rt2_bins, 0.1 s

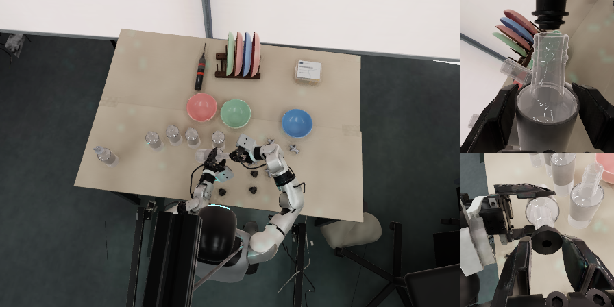R 325 -8 171, 1 78 -63, 94 -23 -27, 28. L 336 52 120, 95 -22 -23, -31 -56 -77, 53. Camera -32 -43 1367, 29 4 -96, 15 -99 0

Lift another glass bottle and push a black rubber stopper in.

0 128 130 127 128 128 128 204 128 128 128 128 128 128 123
